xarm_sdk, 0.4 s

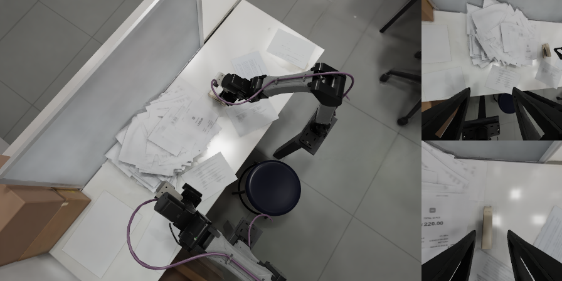R 434 -178 88, 59 3 -81, 5 -100 0, 49. L 289 281 289, 45 -16 -88, -4 -99 16, 68. Camera 204 217 1166, 13 -17 -98, -80 -60 0
right.set_servo_cartesian([433.9, -177.5, 88.3, 179.9, -35.9, 3.1])
right.set_gripper_position(467)
left.set_servo_cartesian([288.8, 280.5, 289.2, 169.9, -26.6, 2.1])
left.set_gripper_position(648)

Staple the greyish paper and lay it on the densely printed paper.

right.set_servo_cartesian([393.6, -192.8, 86.6, 181.0, -37.3, 23.1])
right.set_gripper_position(402)
left.set_servo_cartesian([306.2, 211.6, 267.8, 157.0, -25.2, 9.6])
left.set_gripper_position(478)
